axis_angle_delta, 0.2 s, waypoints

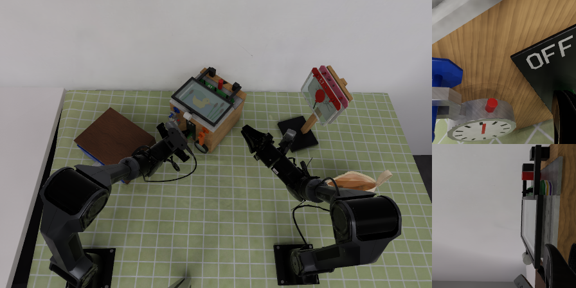R 363 -149 183, 79 61 0, 0 -1 -100, 13. L 410 39 78, 73 -56 -39, -69 -62 -39, 0. Camera -9 4 851, 44 -8 -90, -2 -100 7

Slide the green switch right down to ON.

right position: 0.0 0.0 0.0; rotation: -0.19 0.87 -0.45 0.1; gripper: 1.5
left position: -0.6 0.1 1.9; rotation: 0.30 0.90 -0.30 1.7
